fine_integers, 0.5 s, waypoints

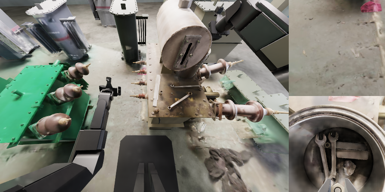R 754 -337 247, 45 12 -88, 10 -99 -9, 12. L 601 278 -26, 83 12 -55, 3 -99 -16, 99. Base. Camera 219 26 497, 51 0 -86, 0 -100 1
75434,-33722,24692,-29450,-1196,-7182,1203,60111,27765,-2619,-26305,722,-14047,9894,0,0,0

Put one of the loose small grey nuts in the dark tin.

78852,-33099,18515,-29398,-835,-7143,0,60111,27765,-2619,-26305,722,-14047,9892,0,0,-1
